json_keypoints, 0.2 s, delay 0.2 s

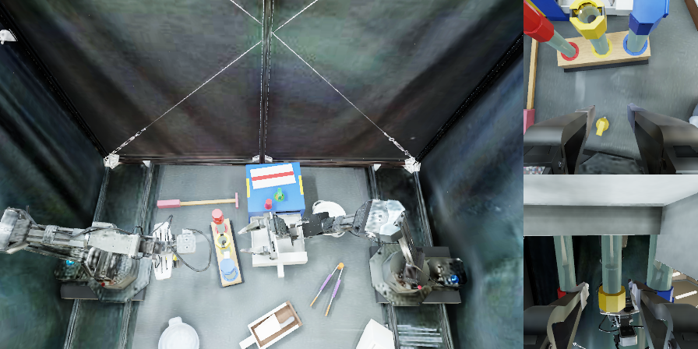R 82 60 115, -17 98 -5, -98 -17 1, 50. L 19 240 191, 13 -37 -92, -99 -15 -8, 35. Camera -223 13 1228, 44 -1 -90, 1 -100 2
{"right": {"points": [103.2, -58.1, 120.9, 116.9, 66.0, 114.3, 47.7, 53.8, 114.8]}, "left": {"points": [3.6, 284.4, 301.5, -8.4, 236.0, 188.8, 46.2, 244.4, 193.0]}}

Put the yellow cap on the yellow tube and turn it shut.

{"right": {"points": [103.1, -58.1, 120.6, 116.8, 65.9, 114.3, 47.9, 53.9, 114.8]}, "left": {"points": [37.8, 318.9, 225.7, 9.7, 305.3, 106.5, 65.9, 303.4, 106.7]}}
